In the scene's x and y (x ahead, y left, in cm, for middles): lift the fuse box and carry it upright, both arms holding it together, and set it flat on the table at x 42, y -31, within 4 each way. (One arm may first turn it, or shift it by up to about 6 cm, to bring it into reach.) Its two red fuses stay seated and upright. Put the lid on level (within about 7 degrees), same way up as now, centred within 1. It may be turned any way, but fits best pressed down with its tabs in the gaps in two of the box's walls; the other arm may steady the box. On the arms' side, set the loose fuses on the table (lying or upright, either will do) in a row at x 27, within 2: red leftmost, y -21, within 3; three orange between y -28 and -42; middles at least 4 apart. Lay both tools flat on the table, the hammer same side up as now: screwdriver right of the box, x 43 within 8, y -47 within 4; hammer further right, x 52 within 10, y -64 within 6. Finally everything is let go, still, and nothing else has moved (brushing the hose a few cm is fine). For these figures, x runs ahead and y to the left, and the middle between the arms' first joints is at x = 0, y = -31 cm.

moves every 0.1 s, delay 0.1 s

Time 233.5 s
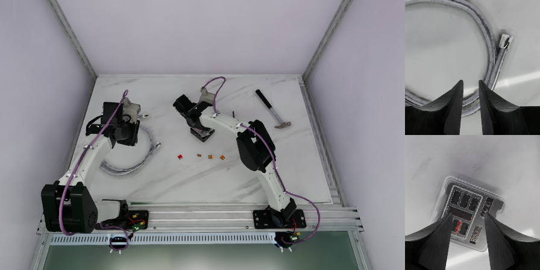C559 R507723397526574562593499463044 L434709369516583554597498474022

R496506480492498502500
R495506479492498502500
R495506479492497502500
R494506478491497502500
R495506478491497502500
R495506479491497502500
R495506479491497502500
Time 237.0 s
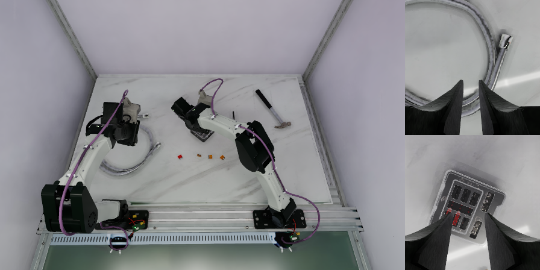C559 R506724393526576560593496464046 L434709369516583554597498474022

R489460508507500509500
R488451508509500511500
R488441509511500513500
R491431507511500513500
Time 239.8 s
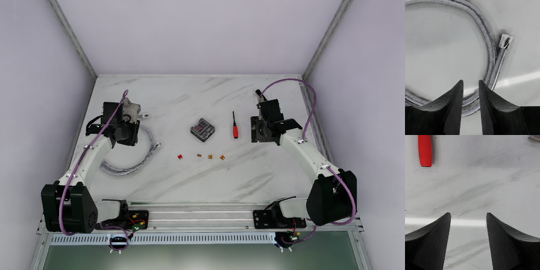C559 R565709370499584554600498505049 L434709369516583554597498474022

R515484499508489503500
R511483500508490503500
R509484501507491503500
R507484501507492503500
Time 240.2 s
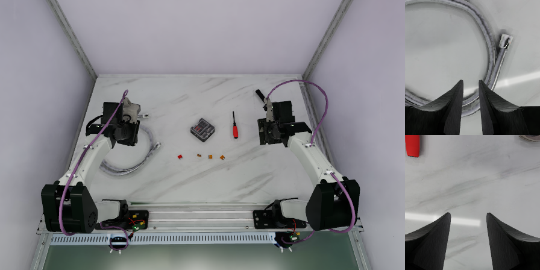C559 R572708368495584554599498511049 L434709369516583554597498474022

R502488503506493502500
R498491504506495503500
R497493505505496503500
R497496506504497503500
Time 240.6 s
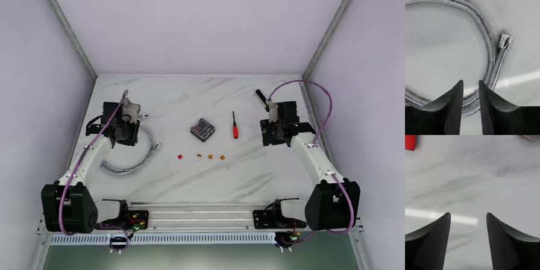C559 R574709367493585552599498516049 L434709369516583554597498474022

R497496507504498503500
R498495508504498503500
R498493508505499503500
R498491508506499503500
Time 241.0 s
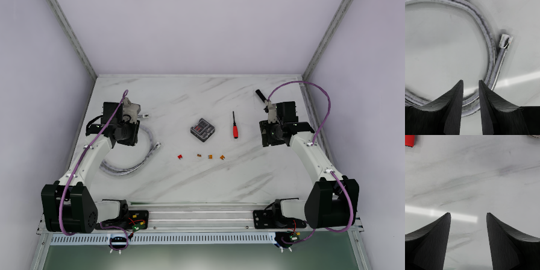C559 R574710367493586550599499517049 L434709369516583554597498474022

R498489508507499503500
R498489508507499503500
R498489508507499503500
R498489508507499503500
R498489508507499503500
R498490508507499502500
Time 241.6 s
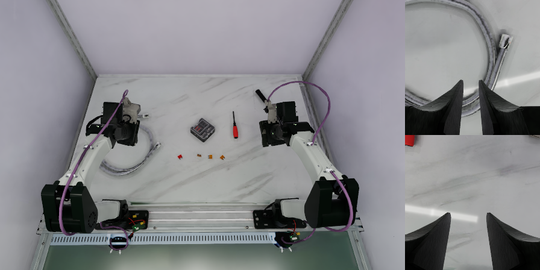C559 R574711367492586550599499517049 L434709369516583554597498474022

R498490508507499502500
R498490507506499501500
R499492506505499501500
R499493505504500501500
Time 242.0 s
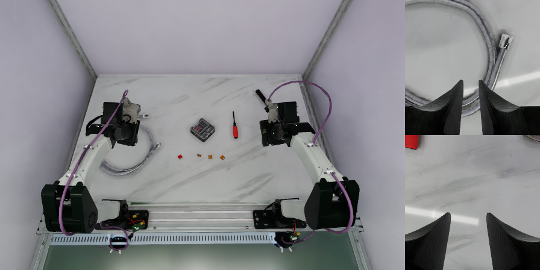C559 R573710367491585552598500517049 L434709369516583554597498474022

R500493505504500500500
R500493505504500500500
R500493505504500500500
R500493505504500500500
R500493505504500500500
R500493505504500500500
R500494505504500500500
R500495504503500500500
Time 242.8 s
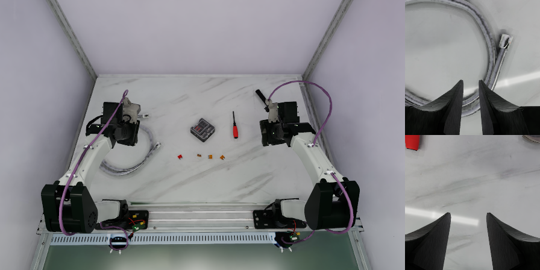C559 R573709368490584553598500518049 L434709369516583554597498474022

R500497503
R500499502
R500499502
R500499502
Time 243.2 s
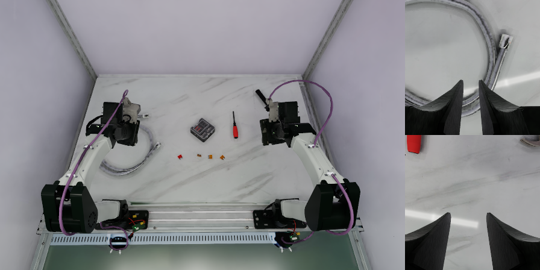C559 R573708368490583554598500518049 L434709369516583554597498474022

hold
hold
hold
hold
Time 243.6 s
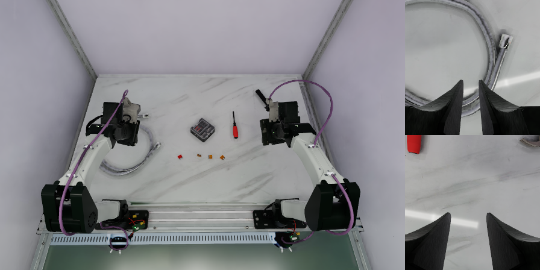C559 R573708368490583554598500518049 L434709369516583554597498474022

hold
hold
hold
hold
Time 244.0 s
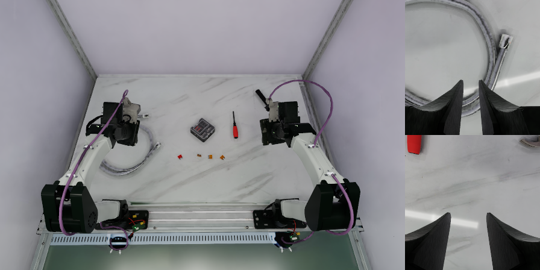C559 R573708369490583555598500518049 L434709369516583554597498474022

hold
hold
hold
hold
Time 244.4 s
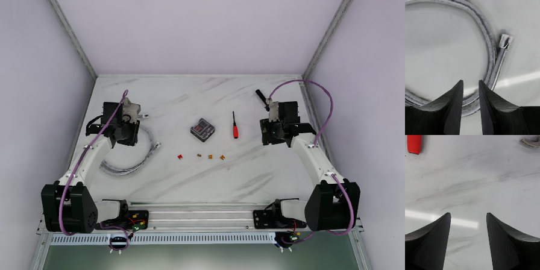C559 R573708369490583555598500518049 L434709369516583554597498474022

done
